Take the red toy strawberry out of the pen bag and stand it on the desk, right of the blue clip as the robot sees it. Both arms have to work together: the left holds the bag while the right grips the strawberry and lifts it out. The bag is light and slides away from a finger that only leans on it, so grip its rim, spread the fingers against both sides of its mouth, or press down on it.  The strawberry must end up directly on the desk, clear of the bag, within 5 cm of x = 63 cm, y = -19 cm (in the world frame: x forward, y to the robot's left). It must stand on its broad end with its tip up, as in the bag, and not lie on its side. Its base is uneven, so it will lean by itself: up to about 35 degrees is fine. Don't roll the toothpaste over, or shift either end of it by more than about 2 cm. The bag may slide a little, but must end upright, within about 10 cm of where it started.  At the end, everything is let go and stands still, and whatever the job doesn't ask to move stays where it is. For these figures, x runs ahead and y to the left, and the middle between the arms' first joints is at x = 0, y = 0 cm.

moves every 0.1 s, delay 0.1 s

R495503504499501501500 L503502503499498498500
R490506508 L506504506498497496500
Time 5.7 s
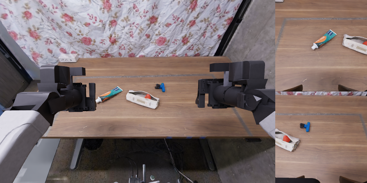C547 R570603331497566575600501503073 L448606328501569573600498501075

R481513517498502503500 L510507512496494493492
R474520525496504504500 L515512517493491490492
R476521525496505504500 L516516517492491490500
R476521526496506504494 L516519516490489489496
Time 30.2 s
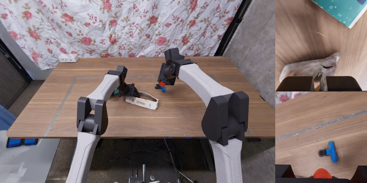C547 R540629389493573568596524483037 L502652382539589525516467593000

R534537516494493497490 L505427509516500493500
R532544513492493497490 L505422509517500492500
R521541510492493497490 L505429510516500493500
R518544508492495498490 L503431509516500493514
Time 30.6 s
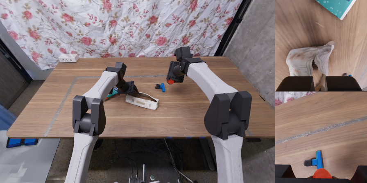C547 R552633396494574567597522485037 L502642381539587529516463591000

R517546508492497499490 L499435504515499493508
R515549510493499500490 L492439495512498493521
R515552510492500500490 L488439492511497494509
R513550507492500500490 L485439492511496494527
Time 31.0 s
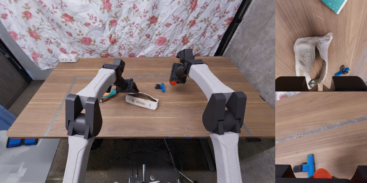C547 R557640399495575566597521484037 L501636375539588528516464592025

R508545505493499500490 L481442493511495494513
R504538501493498500490 L478447491510495494524
R501533499494498500490 L479450492510495494513
R500528498495498500490 L486455499511496494508
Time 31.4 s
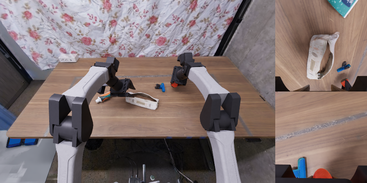C547 R559645401495577564596520483037 L493629367537588528512466593056

R501528496495498500490 L489457500511497494513
R501529496494498500490 L491459501510497494517
R501529496494498500490 L491460500510497494508
R501529496494498500490 L492460501510497494500
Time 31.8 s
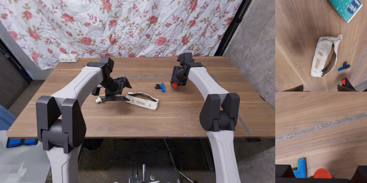C547 R559645401495577564597520483037 L490627363537589528509466594069

R501529496495498500490 L493461501510497494506
R501529496495498500490 L495462503510498494506
R501526497495498500490 L496464503510498495500
R501524497496498500490 L496464503510498495500
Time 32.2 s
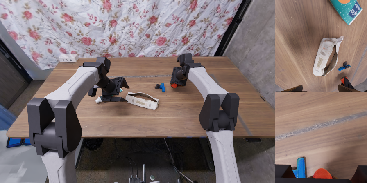C547 R559646401495577563597520484037 L487625361536589529508467594075

R501523498496499500490 L496465503510498495500
R501521498496499500490 L496465504510498495500
R501520498496499500490 L496465505510498495500
R501520498496499500490 L497467507510498495500
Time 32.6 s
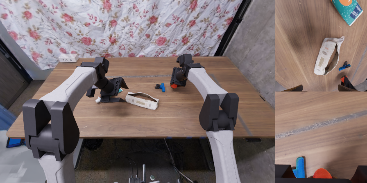C547 R559648401495578563597519484037 L486624359536589528507467594075

R501518498497499500490 L498468507510499495500
R501516498497499500490 L499469508510499495500
R501516498497499500490 L500469509510499495500
R501516498497499500490 L500468509510499494500
R501516498497499500490 L500468509511499494500
R501516498497499500490 L500468509511499495500
R501515498 L501468509511499495500
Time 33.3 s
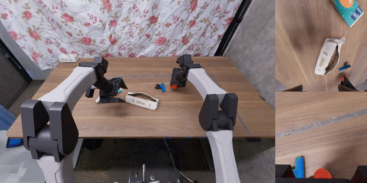C547 R559649401495578562597519484037 L485624358536589528507468595075

R501512498 L501467511511499494500
R501507499 L501467511511499494500
R501502500 L502467511511499494500
L502467511511499494500
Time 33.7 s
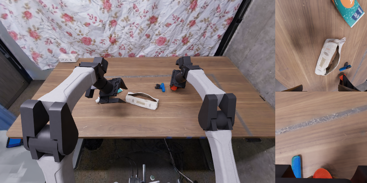C547 R559652400494580560597519484037 L485624358536589528507468595075

L501467511511499494500
L501467511511499494500
L502467511511499494500
L502467511511499494500
R500500500 L500500500500500500500
hold
L500498501
L502494506503500498500
L503491509505500496500
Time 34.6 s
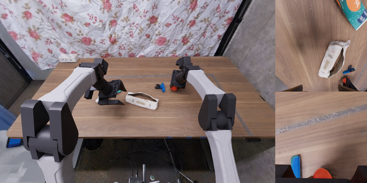C547 R559652400494580560597519484037 L484626356532592524508473596075

L503490511505500496500
L503490511506499496500
L504490511506499496500
L504489512506499495500
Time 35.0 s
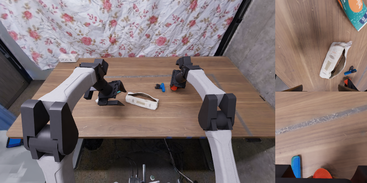C547 R559652400494580560597519484037 L484627355532592522508474596075

L504487513507499495500
L505486514507499495500
R500501500 L505486513507500495500
R500502500 L505486514507499495500
R500503500 L505486514507499495500
R500504500 L505486514507499495500
R500504500500500500523 L504486514507499495500
R500504500500500500523 L504486514507499495500
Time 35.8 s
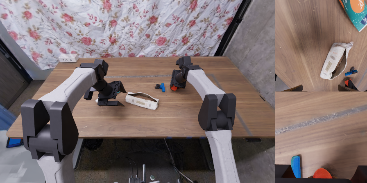C547 R559652400494580560597519484039 L484627355532592522508474596075

R500504500500500500521 L505486513507500495500
R500504500 L506486513507500495500
R500504500 L506486513507500495500
R500504500 L506486513507500495500
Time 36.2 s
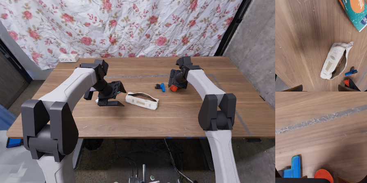C547 R559652400494580560597519484061 L484627355532592522508474596075

R500504500 L505486513507500495500
R500502500 L505486513507500495500
L506487512506500495500
R501495499 L505488510506500496500
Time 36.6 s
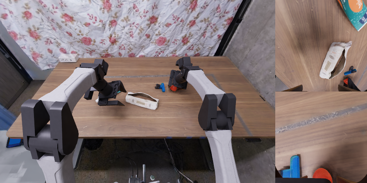C547 R559653400494580560597519484061 L484627356532592523508473596075

R501490498 L505488510505500496500
R502480495502500500500 L505488510505500496500
R503470492503501500500 L505488509505500496500
R504458490505501500500 L505488509505500496500
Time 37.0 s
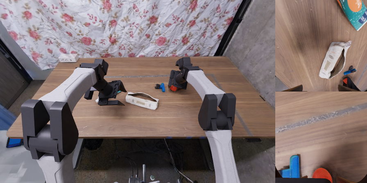C547 R559654399494581559597519484061 L484627356533592524508472596075

R505445491507501500500 L505488509505500496500
R504435491509501501500 L505488509505500496500
R504431490510501501500 L505488509505500496500
R502431482509500501511 L504489509505500497500
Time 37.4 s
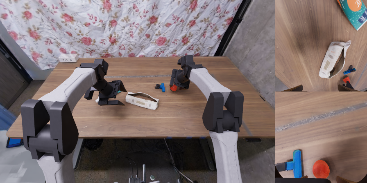C547 R561644395495579561597519484061 L484626357534591525508471595075

R500432476508500500511 L503491507504499498500
R499441476507500500510 L501494504
R498448480506500500500 L500497502
R498462485505500500500 L500497501
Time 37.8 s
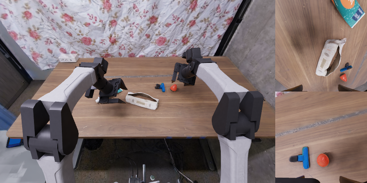C547 R561630389494576565597520485073 L485624358535590527508468594075

R498474488 L500497500
R498483490 L500497500
R498483494 L500497500
R498481495 L500497500
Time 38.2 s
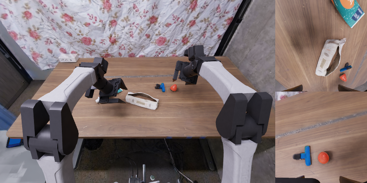C547 R561628387494576565597520485073 L485624358535590527508468594075

R498481496 L500497500
R498480496 L500497500
R498481496 L500497500
R498481495 L500497500
R498480496 L500497500
R498481496 L500497500
R498480496 L500498500
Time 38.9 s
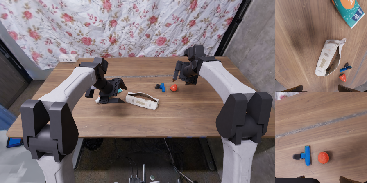C547 R561628387494576565597520485073 L485624358535590528507468595075

R498481496 L500498500
R498481496 L500498500
R498481496 L500498499
R498480496 L500498499
R498480496 L500498499
R498481496 L499498499
R498482496 L500498499
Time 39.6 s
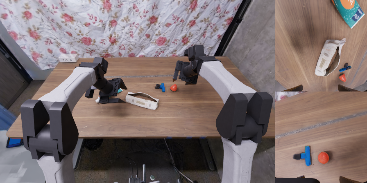C547 R561627387494576565597520485073 L485624359535590528506468595075

R498482496 L500498499
R498483496 L500498499
R498483496 L500498499
R498483496 L500498499
R498483496 L500498499
R498483496 L500498499
R498485496 L500498499
R499489497 L500498499
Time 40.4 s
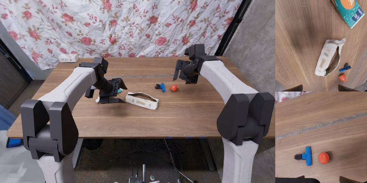C547 R561625387494574567597521485073 L485624359535590528506468595075

R499492497 L500498499
R499493497 L500498499
R499493497
R499493497
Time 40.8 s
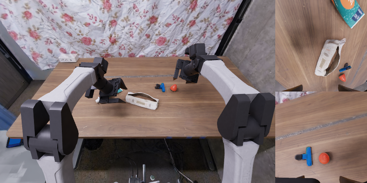C547 R561625387494574567597521485073 L485624359535590528506468595075

done
